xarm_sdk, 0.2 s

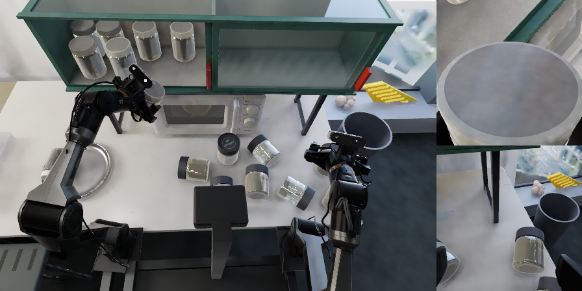R 184 -352 297, 81 -27 -52, -32 -95 -1, 98. L 357 193 322, 68 -31 -66, -65 -67 -35, 79. Camera -197 -5 918, 54 -3 -84, -1 -100 2
right.set_servo_cartesian([184.0, -352.1, 297.2, -179.3, -58.6, -18.9])
right.set_gripper_position(841)
left.set_servo_cartesian([356.7, 192.8, 321.5, -151.8, -41.5, -63.6])
left.set_gripper_position(675)

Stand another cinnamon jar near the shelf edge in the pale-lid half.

right.set_servo_cartesian([184.0, -352.2, 297.2, -179.5, -58.7, -18.7])
right.set_gripper_position(850)
left.set_servo_cartesian([360.0, 185.3, 332.6, -152.4, -45.2, -62.8])
left.set_gripper_position(327)
